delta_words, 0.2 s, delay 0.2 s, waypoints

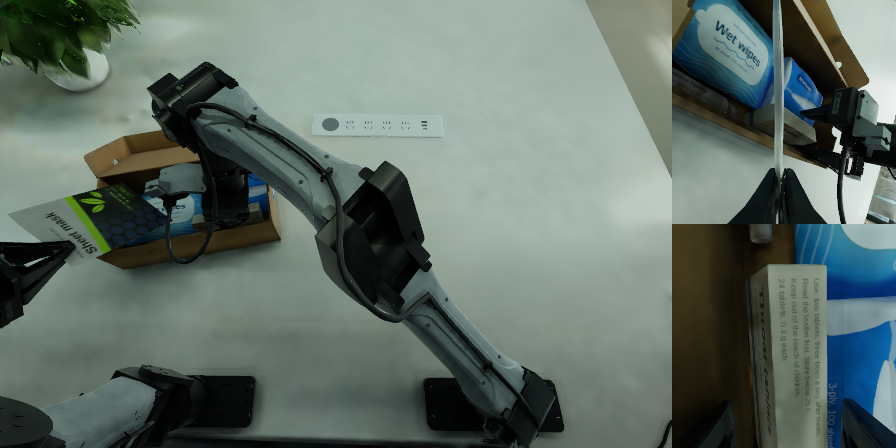R -195 501 236, -22 96 -16, -19 12 97, 52. L -361 384 130, 37 63 69, 45 -77 45, 4. Camera 572, -1 92 39, 100 1 0

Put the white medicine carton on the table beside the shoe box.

R right 4 down 20 away 1 ccw 1 tipright 1 close 2 L away 1 tipaway 0 close 4
